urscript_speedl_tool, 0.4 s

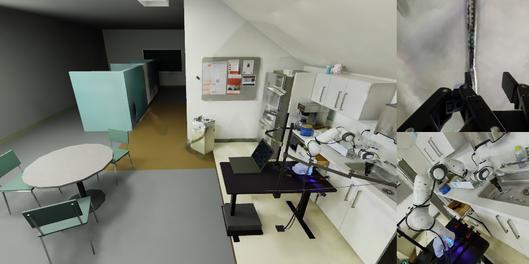R 1988 1364 1828, 7 100 -4, -52 1 -85, 43. Camera 2036, 0 41 91, 100 0 0

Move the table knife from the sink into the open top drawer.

speedl(in_tool([0.051, -0.013, 0.021, -0.03, -0.02, -0.03]), a=5)
rq_move(112)
